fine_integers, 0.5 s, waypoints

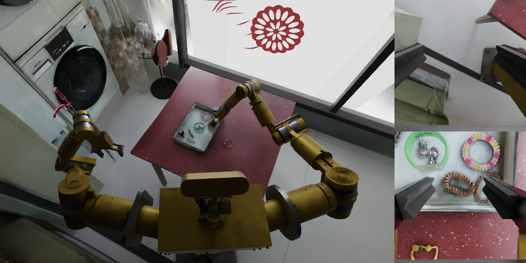R 565 -74 46, 17 30 -94, 87 -48 0, 70. L 346 485 91, -2 -1 -100, 1 -100 1, 91. Camera -160 41 1217, 49 -1 -87, -4 -100 -1
56514,-7355,4604,-25260,-14891,-4494,7006,34598,48533,9053,31347,219,-323,9100

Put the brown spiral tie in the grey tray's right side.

56615,-7491,5964,-25687,-14215,-4563,6068,34609,48530,9064,31344,225,-303,9100
